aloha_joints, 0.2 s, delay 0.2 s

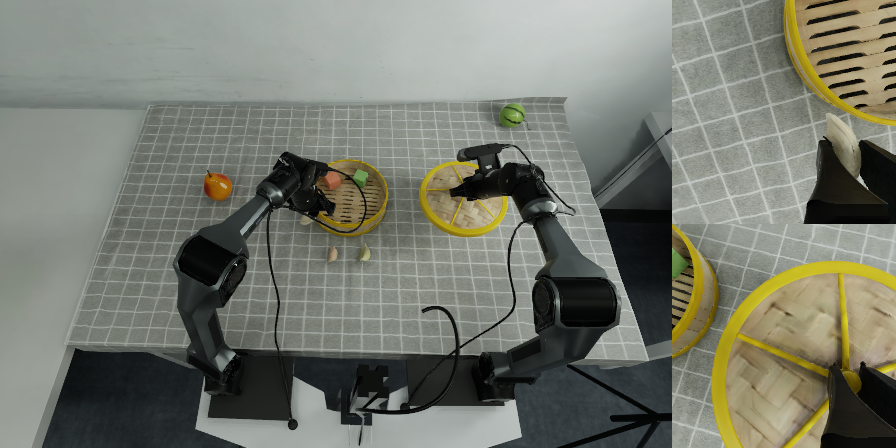R joints 0 93 -72 10 44 -19, 406 -265 161, 47 13 -88, 26 -97 0, 15. L joints -26 106 -86 2 65 -11, 364 124 113, 14 -4 -99, -29 -96 0, 22. Camera -114 32 942, 47 2 -88, 3 -100 -1
[-0.455, 1.857, -1.508, 0.033, 1.129, -0.188, 0.22, -0.004, 1.623, -1.250, 0.180, 0.776, -0.334, 0.15]

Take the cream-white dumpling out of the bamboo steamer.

[-0.452, 1.804, -1.252, 0.041, 0.933, -0.224, 0.00, -0.004, 1.623, -1.250, 0.180, 0.776, -0.334, 0.00]
